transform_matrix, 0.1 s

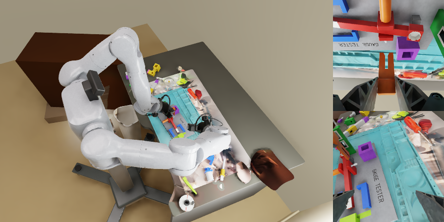R 496 -88 90, 2 76 -65, 94 -24 -25, 81. L 422 43 119, 69 4 -73, -5 100 0, 22. Camera 68 -577 1118, 26 51 -82, 89 -45 0
right matrix: 0.342 0.939 0.024 0.496 0.603 -0.239 0.761 -0.088 0.721 -0.246 -0.648 0.090; gripper: 0.081
left matrix: -0.724 -0.055 0.687 0.422 -0.040 0.999 0.037 0.043 -0.688 -0.001 -0.725 0.119; gripper: 0.022

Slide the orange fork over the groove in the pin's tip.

right matrix: 0.343 0.939 0.024 0.496 0.603 -0.240 0.761 -0.088 0.720 -0.246 -0.649 0.090; gripper: 0.083
left matrix: -0.731 -0.054 0.680 0.419 -0.042 0.999 0.035 0.042 -0.681 -0.003 -0.732 0.115; gripper: 0.007
